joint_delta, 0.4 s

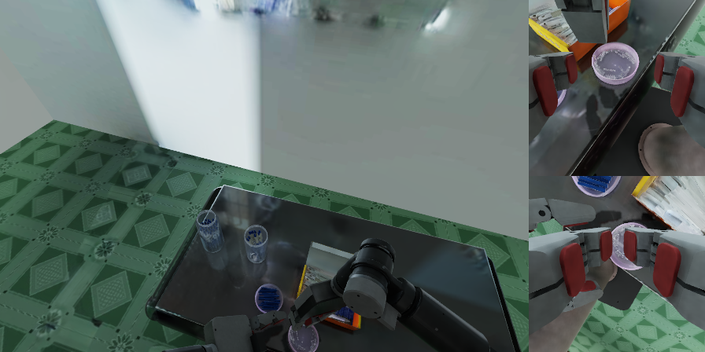R joints -88 103 -146 93 5 -96 -140, 260 -109 88, -7 23 -97, 27 -93 -24, 22. L joints -64 -94 154 -87 18 32 9, 216 -72 77, 23 -69 -68, -95 -31 -1, 106. Torso joints 12. Base. Camera 81 0 927, 67 0 -74, 1 -100 1

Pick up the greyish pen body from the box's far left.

R487503516512484493549498 L484529516491488488522499 B500500500
